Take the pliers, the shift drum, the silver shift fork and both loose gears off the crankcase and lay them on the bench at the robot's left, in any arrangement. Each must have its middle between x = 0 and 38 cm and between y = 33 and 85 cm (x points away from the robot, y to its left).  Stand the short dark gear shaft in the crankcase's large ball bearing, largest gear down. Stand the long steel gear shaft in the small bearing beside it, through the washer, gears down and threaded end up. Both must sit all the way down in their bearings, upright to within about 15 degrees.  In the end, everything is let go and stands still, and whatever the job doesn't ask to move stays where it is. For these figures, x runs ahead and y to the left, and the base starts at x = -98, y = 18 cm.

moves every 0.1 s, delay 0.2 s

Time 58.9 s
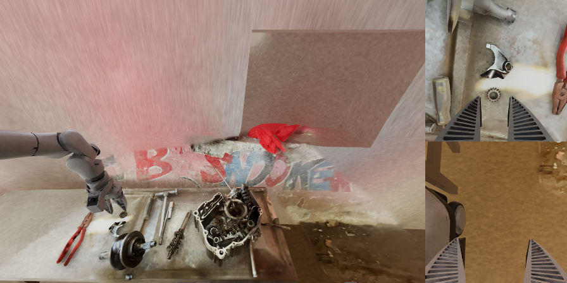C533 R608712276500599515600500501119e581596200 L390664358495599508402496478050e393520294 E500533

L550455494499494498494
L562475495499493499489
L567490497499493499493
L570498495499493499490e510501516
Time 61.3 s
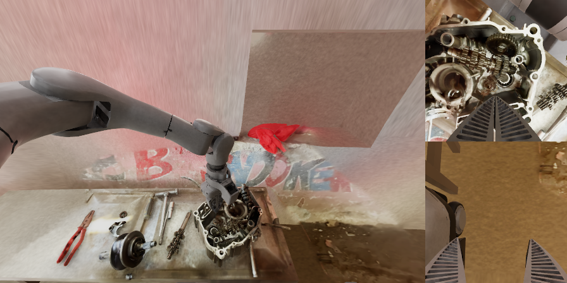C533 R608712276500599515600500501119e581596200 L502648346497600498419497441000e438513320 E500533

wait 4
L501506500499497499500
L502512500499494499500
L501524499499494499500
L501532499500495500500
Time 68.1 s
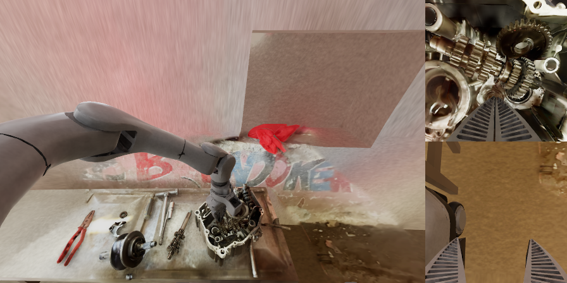C533 R608712277500599515600500501119e581596200 L507669348499600497424498435000e446529322 E500533

L502502498
L502502498
L502498497
L502494497
L502488498
L501484500
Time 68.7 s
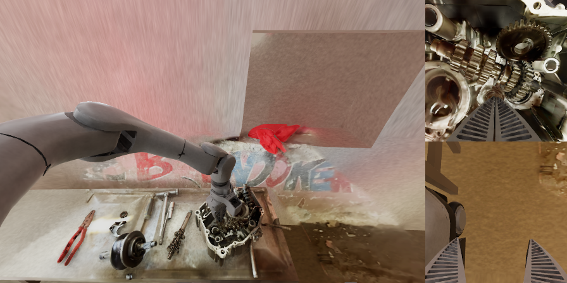C533 R608712277500599515600500501119e581596200 L507669348500600497424498435000e446528322 E500533

L499474501
L499465501
L499462503
L499463503
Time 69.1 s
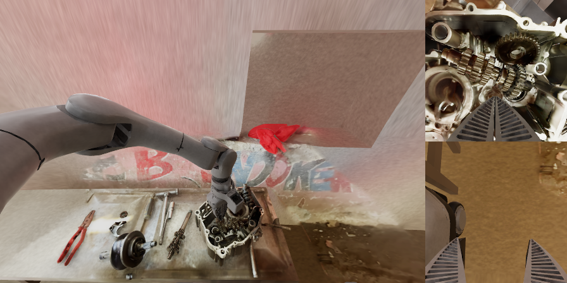C533 R608712277500599515600500501119e581596200 L508661347500600497423498436000e444524321 E500533

L498472502
L499482502
L499491501e503489499
L499496501e504492499
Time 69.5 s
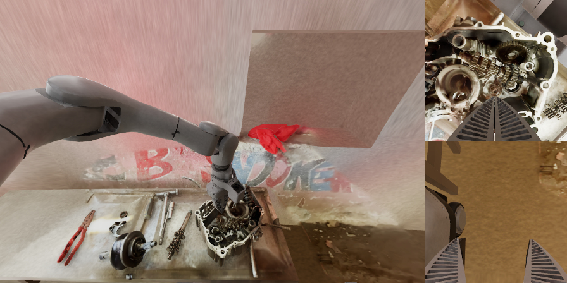C533 R608712277500599515600500501119e581596200 L508649347500600497423498436000e442516320 E500533

L500497502
hold
hold
hold
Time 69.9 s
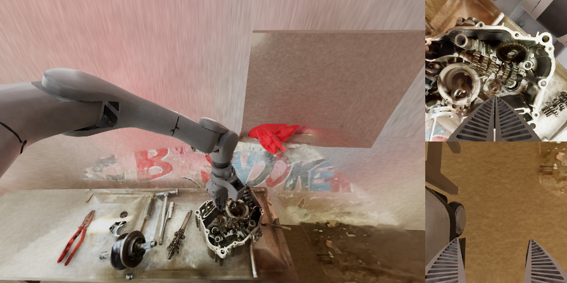C533 R608712277500599515600500501119e581596200 L507648348500600497424498435000e442513320 E500533

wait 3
L499506500
L498511500500500501500
L496522501
L496531502
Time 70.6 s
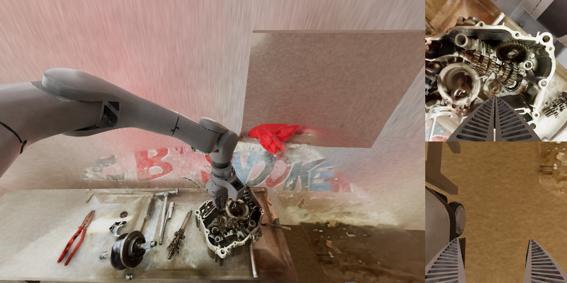C533 R608712277500599515600500501119e581596200 L507649348500600497424498435000e443514320 E500533

L497535500
L500535498
L500528498
L500521498
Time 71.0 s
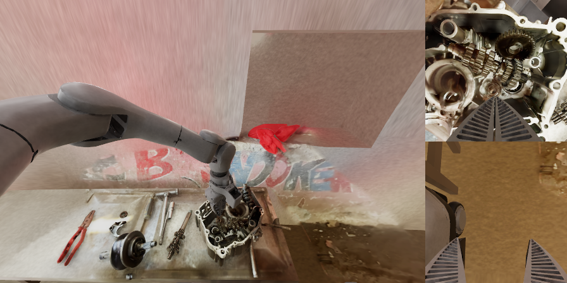C533 R608712277500599515600500501119e581596200 L506660349499600497424498435000e445520321 E500533

L501513499
L500509499
L500507500
L500507500
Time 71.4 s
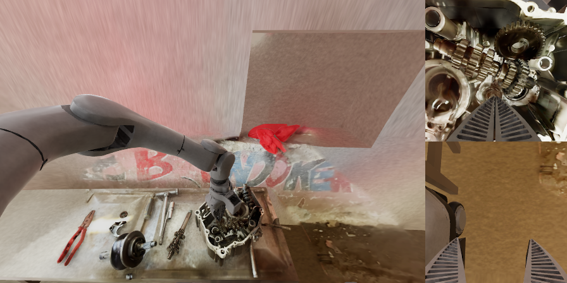C533 R608712277500599515600500501119e581596200 L506667348499600497424497435000e447526322 E500533

L500504500
L500502500
hold
hold
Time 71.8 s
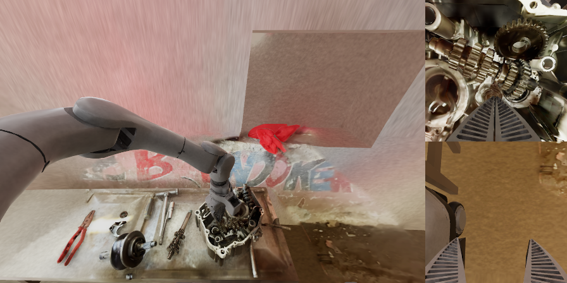C533 R608712277500599515600500501119e581596200 L506669348499600497424497435000e447527322 E500533

L501502500
L502502500
L503502500
L504501499
L503501499
hold
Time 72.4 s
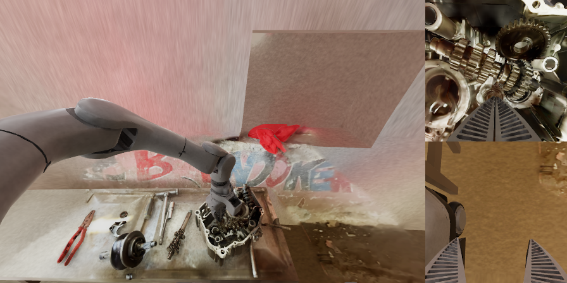C533 R608712277500599515600500501119e581596200 L507669348499600497424497435000e448527322 E500533

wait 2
L502501499
L504501498
L503501498
L502501498
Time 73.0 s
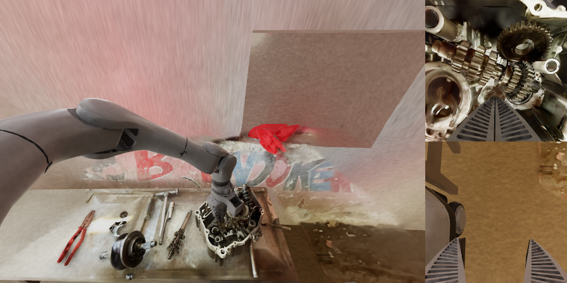C533 R608712277500599515600500501119e581596200 L507669348499600497424498435000e448527322 E500533

L501501498
L501501498
L501501498
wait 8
L500496499
L500491499
L499480499
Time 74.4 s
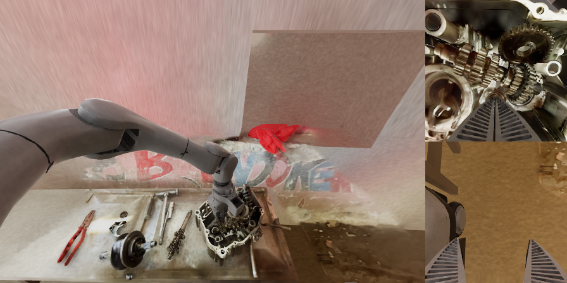C533 R608712277500599515600500501119e581596200 L508669348499600497424498435000e449527322 E500533

L499471501
L499460503
L498453503
L498462503
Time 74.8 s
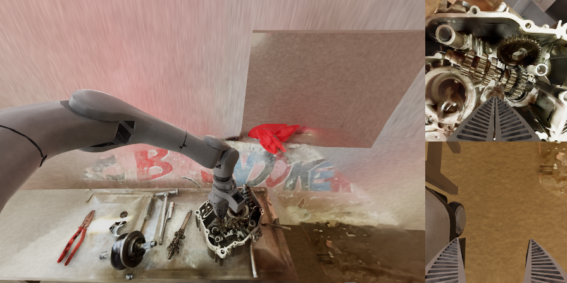C533 R608712277500599515600500501119e581596200 L509660347499600497423497436000e447522321 E500533

L498474503
L499488501
L499495501
hold
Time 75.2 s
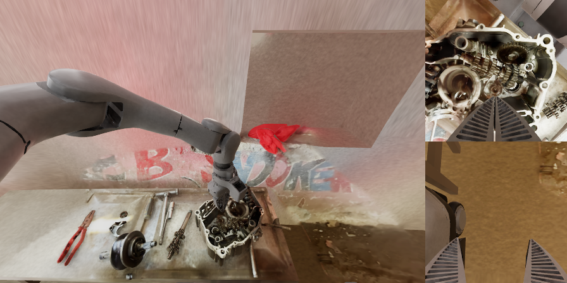C533 R608712277500599515600500501119e581596200 L508648347499600497423498436000e444514320 E500533

hold
L502498503503501500514
L506497505505502499507
L514495512509507497517
L520493517513511496512
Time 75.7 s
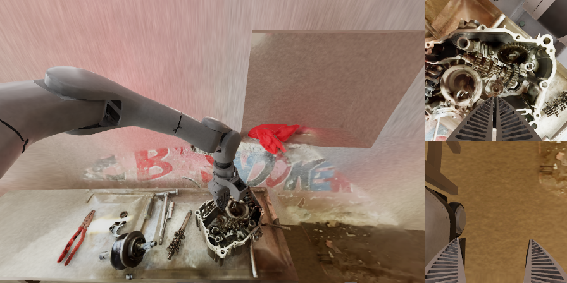C533 R608712277500599515600500501119e581596200 L509647348500600499423499436004e444512320 E500533

L528492522518515494529
L534492525521518492523
L536494525521519492521
L536496525522519492512
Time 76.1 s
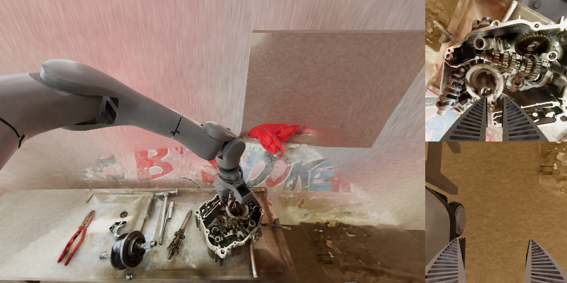C533 R608712277500599515600500501119e581596200 L519645356509598520413518453032e444510320 E500533

L531499521519516493512
L526501516515513494507
L518502510510509496506
L511503505506505498500
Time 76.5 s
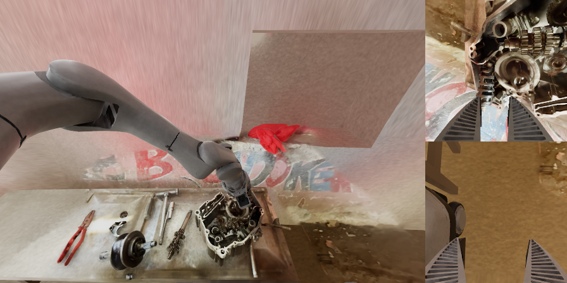C533 R608712277500599515600500501119e581596200 L532644367527586543408537484051e446512320 E500533

L506501503503502499500
L502501501
hold
hold
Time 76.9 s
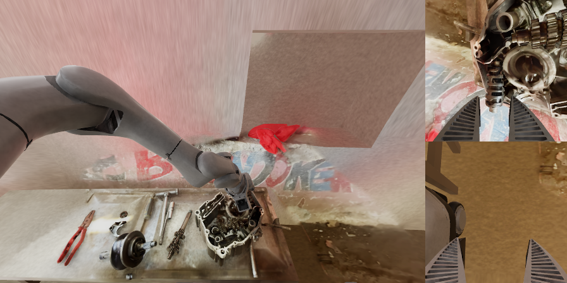C533 R608712277500599515600500501119e581596200 L536644369533582547409540493055e448514320 E500533

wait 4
L501503503
L503507505
L506515508499501500500
L509522509
L508521508
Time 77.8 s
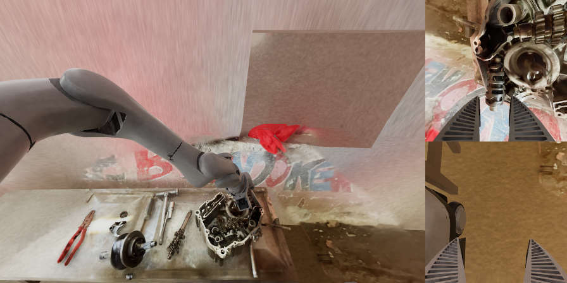C533 R608712277500599515600500501119e581596200 L537646372533581548409541493055e449516321 E500533

L507517504
L506512502
L505510501
L503506499
